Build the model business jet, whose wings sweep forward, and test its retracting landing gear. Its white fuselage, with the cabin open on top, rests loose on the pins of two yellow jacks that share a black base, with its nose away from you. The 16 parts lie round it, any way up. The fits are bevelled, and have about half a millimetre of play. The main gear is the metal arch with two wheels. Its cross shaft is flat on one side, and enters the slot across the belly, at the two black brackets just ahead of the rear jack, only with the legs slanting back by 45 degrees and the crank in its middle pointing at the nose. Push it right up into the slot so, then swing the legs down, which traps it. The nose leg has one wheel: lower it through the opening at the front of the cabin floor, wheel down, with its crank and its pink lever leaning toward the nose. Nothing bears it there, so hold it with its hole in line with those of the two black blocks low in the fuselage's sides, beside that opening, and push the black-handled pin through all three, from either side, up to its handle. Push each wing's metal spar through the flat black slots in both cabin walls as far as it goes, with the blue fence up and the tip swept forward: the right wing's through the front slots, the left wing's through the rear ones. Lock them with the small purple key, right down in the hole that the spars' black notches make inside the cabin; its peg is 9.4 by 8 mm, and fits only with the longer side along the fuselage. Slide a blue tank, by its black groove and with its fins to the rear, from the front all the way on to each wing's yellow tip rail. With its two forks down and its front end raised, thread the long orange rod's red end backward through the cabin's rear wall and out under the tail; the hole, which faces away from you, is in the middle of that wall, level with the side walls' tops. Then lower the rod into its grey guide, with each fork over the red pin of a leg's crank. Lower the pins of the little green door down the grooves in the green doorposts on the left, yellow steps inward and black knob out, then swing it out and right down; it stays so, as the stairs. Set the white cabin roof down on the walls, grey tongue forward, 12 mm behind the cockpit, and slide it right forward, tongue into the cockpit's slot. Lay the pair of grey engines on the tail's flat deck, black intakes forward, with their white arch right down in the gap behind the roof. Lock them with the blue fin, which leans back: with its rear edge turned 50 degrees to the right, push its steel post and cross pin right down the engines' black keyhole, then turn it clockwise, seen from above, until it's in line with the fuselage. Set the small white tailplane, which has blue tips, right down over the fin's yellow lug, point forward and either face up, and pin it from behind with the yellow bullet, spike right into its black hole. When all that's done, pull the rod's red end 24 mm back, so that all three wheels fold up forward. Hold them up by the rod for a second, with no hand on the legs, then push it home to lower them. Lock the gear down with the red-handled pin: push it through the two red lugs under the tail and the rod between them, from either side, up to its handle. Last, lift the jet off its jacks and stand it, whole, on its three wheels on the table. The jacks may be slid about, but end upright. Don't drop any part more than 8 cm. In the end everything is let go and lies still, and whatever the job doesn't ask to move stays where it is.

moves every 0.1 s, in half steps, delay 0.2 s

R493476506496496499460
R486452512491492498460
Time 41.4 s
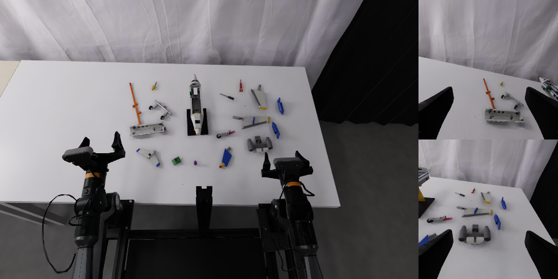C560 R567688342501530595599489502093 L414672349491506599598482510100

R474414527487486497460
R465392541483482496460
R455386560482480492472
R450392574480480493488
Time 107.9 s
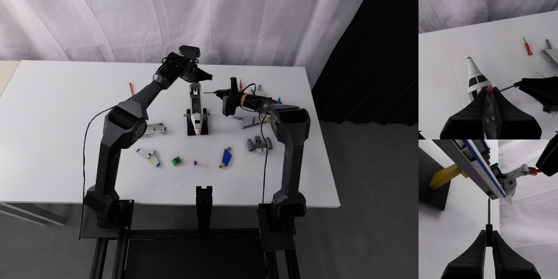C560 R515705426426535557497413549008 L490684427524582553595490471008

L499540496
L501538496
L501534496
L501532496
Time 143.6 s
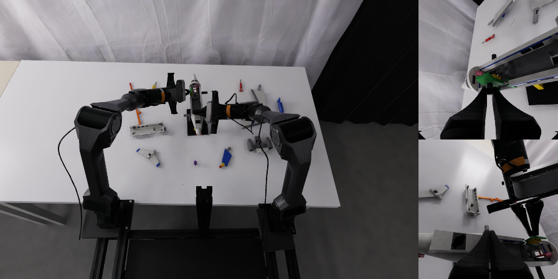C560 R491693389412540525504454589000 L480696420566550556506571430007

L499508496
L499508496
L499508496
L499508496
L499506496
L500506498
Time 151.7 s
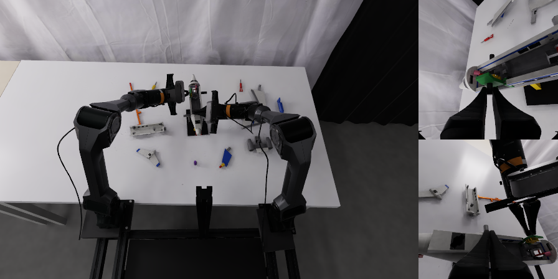C560 R491693389412540525504454589000 L480697419566551556507570429007

L499480502
L499482502
L500482500
L500480502
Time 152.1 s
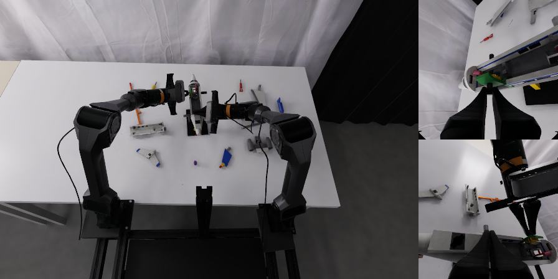C560 R491693389412540525504454589000 L480697419566551555506569428007

L500482500
L500482500
L500482500
L500484502
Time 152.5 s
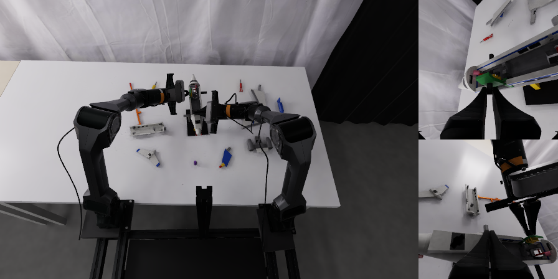C560 R491693389412540525504454589000 L479696419566552555506569428007

L500486502
L500490502
L500490502
L500492502
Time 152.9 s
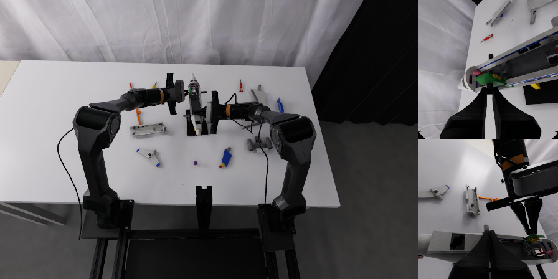C560 R491693388412540524504454589000 L479696418566552555505569428007

L500494502
L500494502
L500494502
L500496502
L500496502
L500506502
L498512500
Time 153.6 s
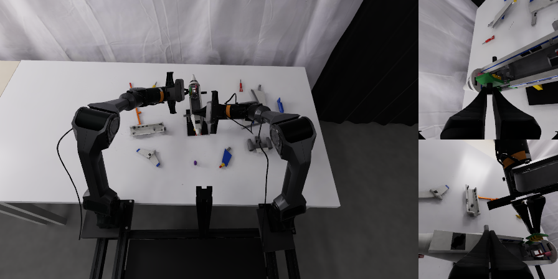C560 R491693389412540524504454589000 L480693419566550556505571430007

L498512500
L498512500
L498512500
L498512500
L498510500
L498508500
L498506500
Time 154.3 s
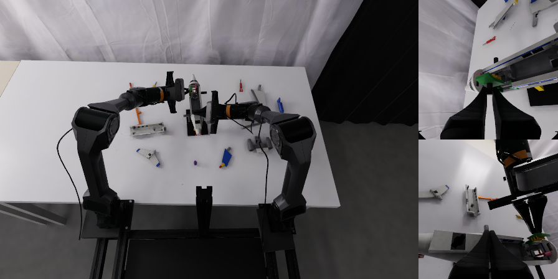C560 R491693389412540524504454589000 L480694419566550556505571430007

hold
hold
hold
hold
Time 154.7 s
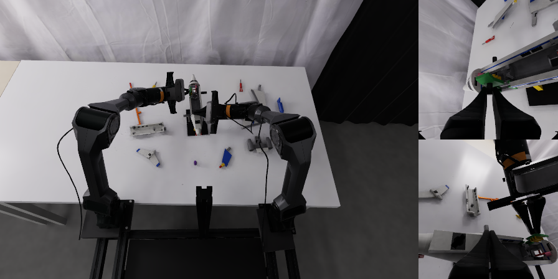C560 R491693389412540524504454589000 L480694419566550555505571429007

L498506500500496500494
L496510501498496499494
L496510501
L497512497
L497510497
L497508497
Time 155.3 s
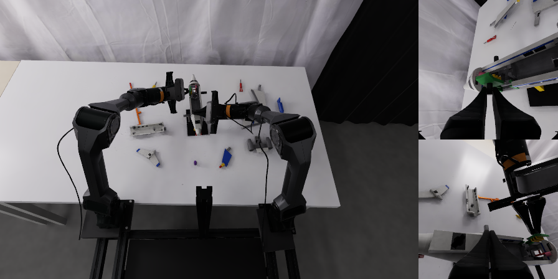C560 R491693389412540524504454589000 L480694419566550556508570429007

L499506496
L499508496
L499506496
L500504498
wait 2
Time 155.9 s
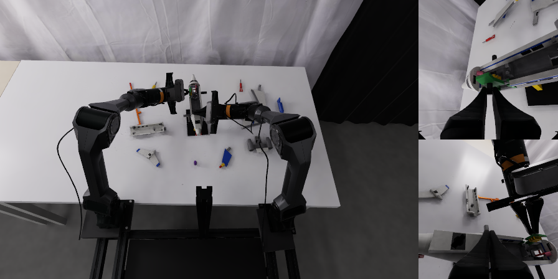C560 R491693389412540524504454589000 L479695419566550556507570429007

hold
L502504500
L504506499
L504510499
L505512497
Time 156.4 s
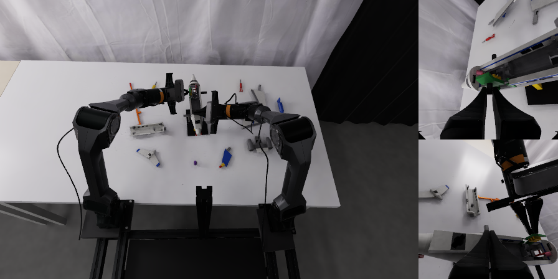C560 R491693389412540524504454589000 L479696419565550556507570429007

L503510497
L503510497
L503510497
L505510495
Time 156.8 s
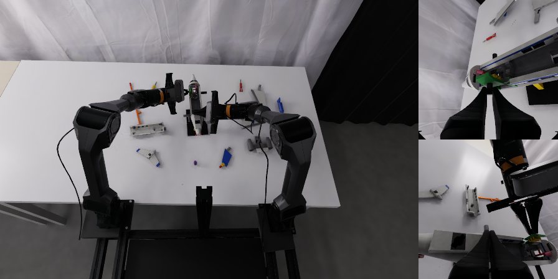C560 R491693389412540524504454589000 L479696419565550557508571430007

L503510497
L505510495
L503510495
L503508497
L503508497
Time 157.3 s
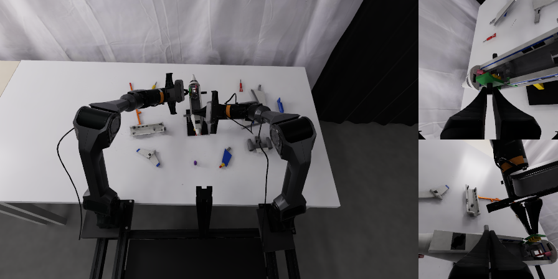C560 R491693389412540524504454589000 L479696419565549557508571430007

L503508497
L503506497
L503506497
L503506497
L501506498
L501506498
L501506498
L501504498
L501500498
L500496498
L500494498
L498490500
L494484501
L495482503
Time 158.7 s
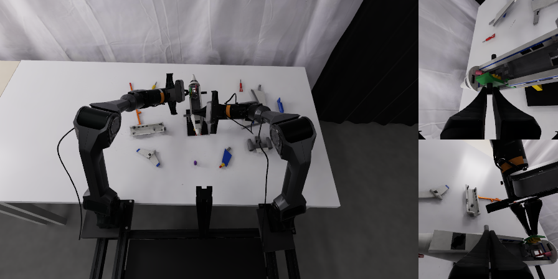C560 R491693389412540524504454589000 L480696419566550557509569429007

L495482503
L494482501
L494482501
L495482503
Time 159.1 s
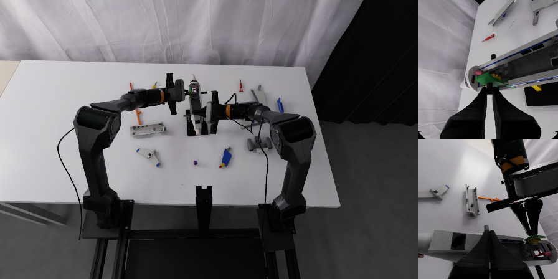C560 R491693389412540524504454589000 L480696419565551556508569428007

L495482503
L494482501
L494484501
L495484503
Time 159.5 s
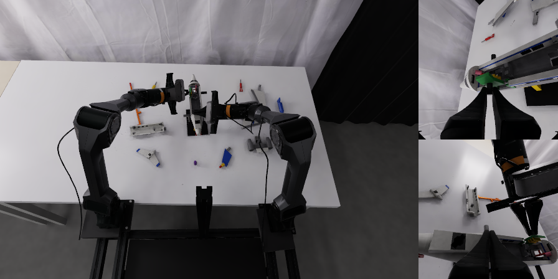C560 R491693389412540524504454589000 L479696419565552555507569428007

L495482505
L497484503
L499488502
L500492502
L500492502
L500492500
L500492502
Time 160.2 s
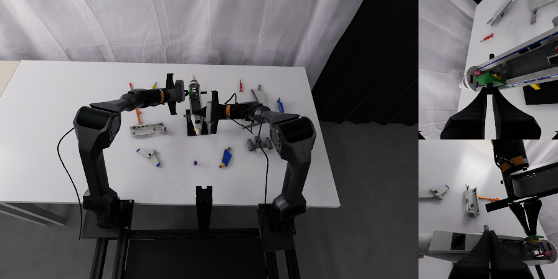C560 R491693389412540524504454589000 L479696419565552555507569428007

L500492502
L500492502
L500492502
L500492502
L500494500
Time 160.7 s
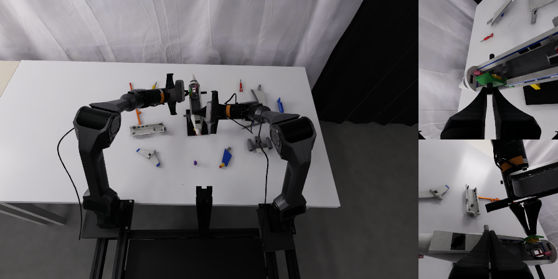C560 R491693389412540524504454589000 L479696419565552556507569428007

L500494500
hold
hold
hold
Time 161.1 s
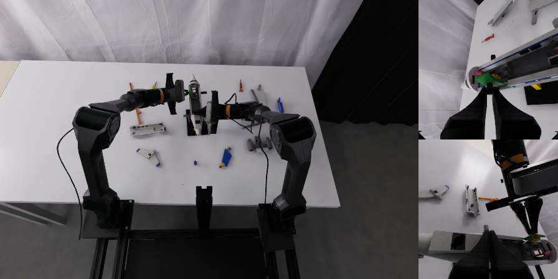C560 R491693389412540524504454589000 L479695419565551556507570429007

L500500502
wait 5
L500504502
L502508501
L502510501
L504514501
L504514499
L504514499
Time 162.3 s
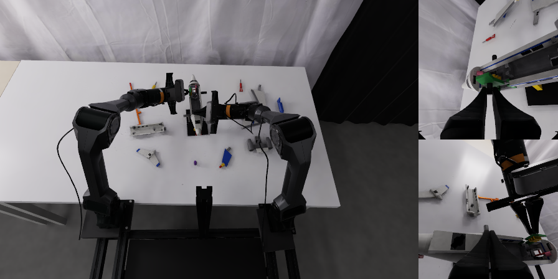C560 R491693389412540524504454589000 L479695419565550557508570429007

L503512497
L503510497
L503510497
L503510497
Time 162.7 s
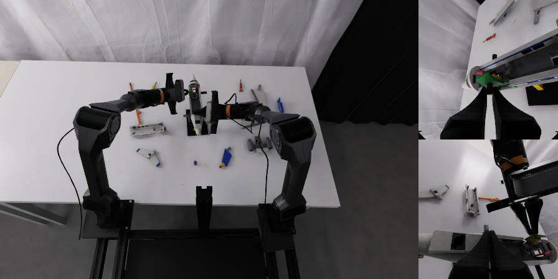C560 R491693389412540524504454589000 L479696419565550557508570429007

L501510498
L501508498
L500508498
L500506498
L500506498
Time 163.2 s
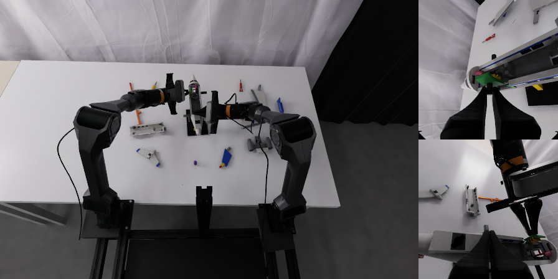C560 R491693389412540524504454589000 L479696419565550557508570429007

L500506500
L500506498
L500506498
L500506500
L500504500
L500504500
L500504500
L500504500
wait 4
L500502498
L499500494
L499500496
L499500496
L499500496
L499500496
L499500496
L499500496
L499500496
L499500496
L499500496
hold
hold
hold
L502496500
L502496500
L500496500
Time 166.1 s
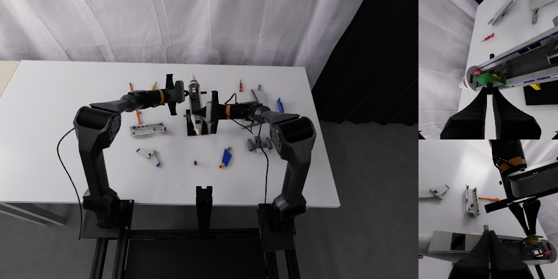C560 R491693389412540525504454589000 L479697419565551557508570429007

L500502500
L502506501
L502510501
L502514501
L502518501
L502520501
L502514501
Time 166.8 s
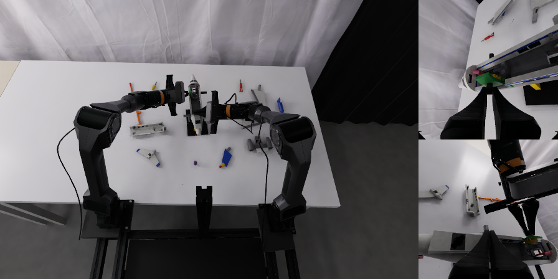C560 R491693389412540525504454589000 L479698419565550557508570429007

L502510501
L502506501
L502504501
L502504501
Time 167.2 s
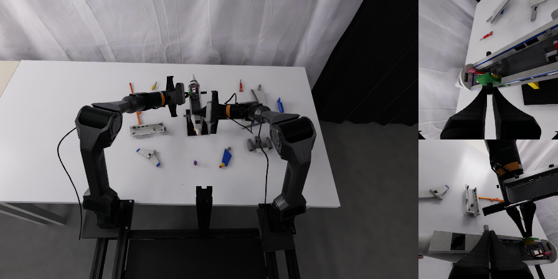C560 R491693389412540525504454589000 L479699419565551557508570429007

hold
hold
hold
hold
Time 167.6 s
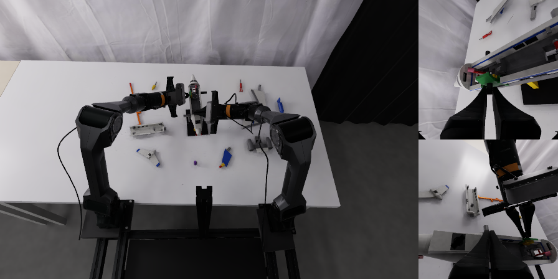C560 R491693389412540525504454589000 L479700419565551557508570429007

hold
hold
hold
hold
L499500502501500487494
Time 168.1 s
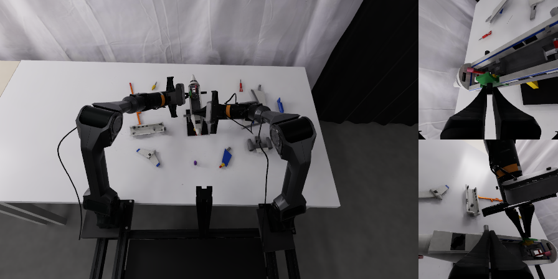C560 R491693389412540525504454589000 L479700419565550557508570429007

L497502503503502477494
L495504503504502466494
L495504503503500462494
L494504501503498462494
L494504501503498462494
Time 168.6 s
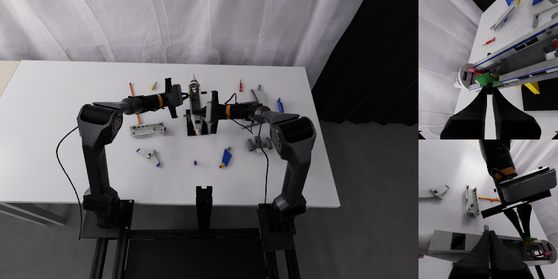C560 R491693389412540525504454589000 L479701419574536556520568430007

L495504503503498462494
L495504503504498464494
L497502503503498477494
L497500503501498487494
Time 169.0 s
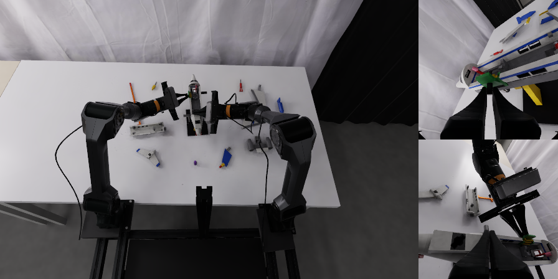C560 R491693389412540525504454589000 L479702419580521557532565431007

hold
hold
hold
hold
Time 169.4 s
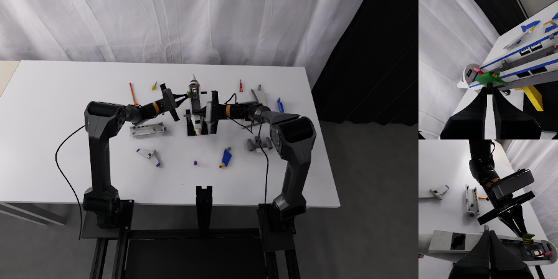C560 R491693389412540525504454589000 L478702419581516557536563431007

L499500502500498502514
L499500502500498502513
L499500502500498502510
hold
hold
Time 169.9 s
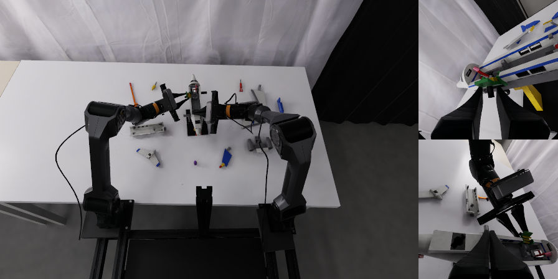C560 R491693389412540525504454589000 L478702419580516557536563431019

hold
L497498497
L494500493
L492498492
